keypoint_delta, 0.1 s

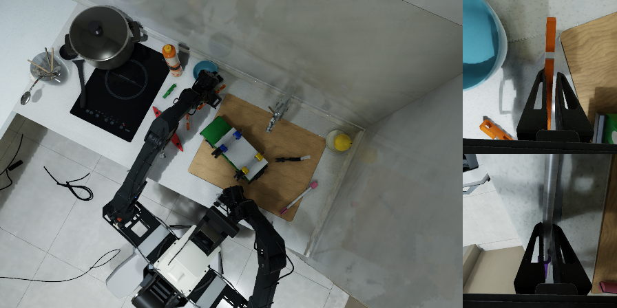R 39 1434 -19, 2 100 -2, 64 0 77, 9. L -61 1387 485, 34 87 36, 68 3 -73, 8. Camera 1458, 1 99 16, 100 -1 0

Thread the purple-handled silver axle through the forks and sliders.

R499508498507500506496500493 L500500500495500506505500494
